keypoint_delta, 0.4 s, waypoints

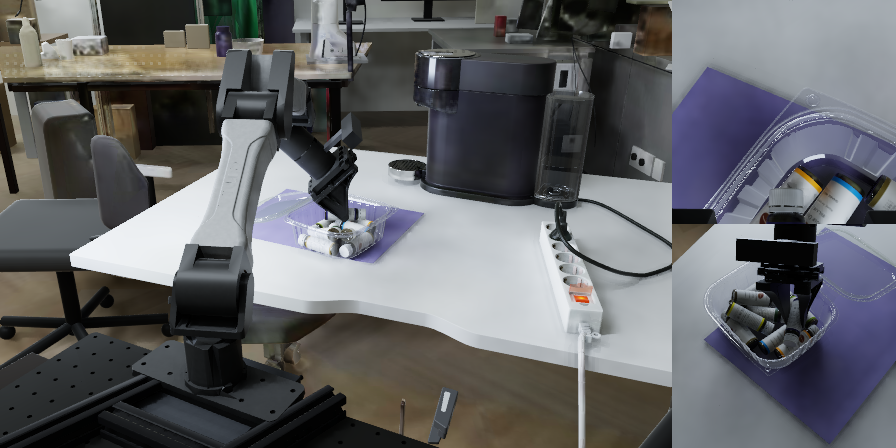R 12 461 1135, 70 70 10, 1 13 -99, 20. Camera 500, 0 39 92, 100 0 0

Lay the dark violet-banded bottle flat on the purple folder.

R501472486499501494501497520
